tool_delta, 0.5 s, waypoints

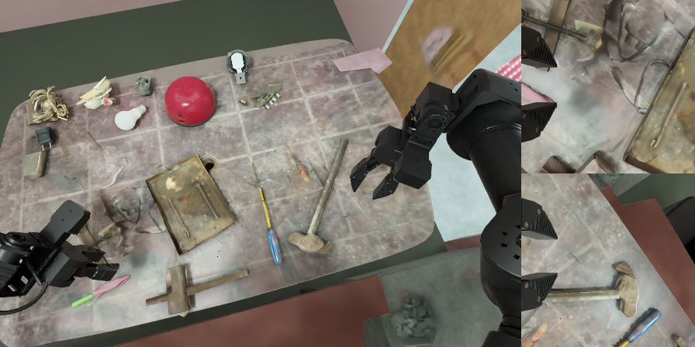R 254 655 197, -13 95 -30, -92 0 39, 42. L -369 698 29, 8 100 3, 83 -5 -56, 44. Camera 774, 0 94 34, 100 0 0

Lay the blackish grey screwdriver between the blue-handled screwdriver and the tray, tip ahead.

R500500500500500500501 L399379503502503539501
